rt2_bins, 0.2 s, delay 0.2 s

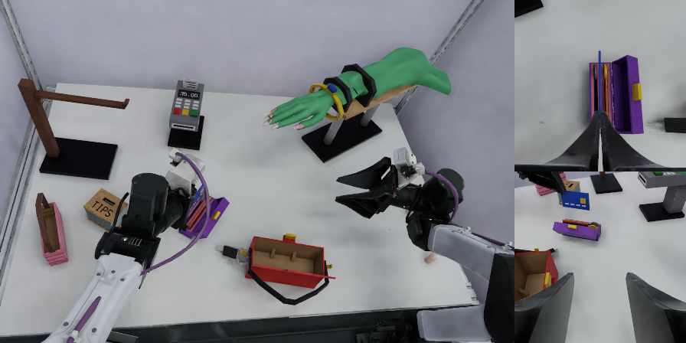R 300 -167 205, 31 95 3, 95 -31 -1, 50. L 307 170 141, 75 -52 -41, -55 -83 3, 2. Camera -118 200 859, 56 -21 -80, -11 -98 18

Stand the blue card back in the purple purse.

0 128 128 128 128 128 128 110 128 128 123 128 127 129 255
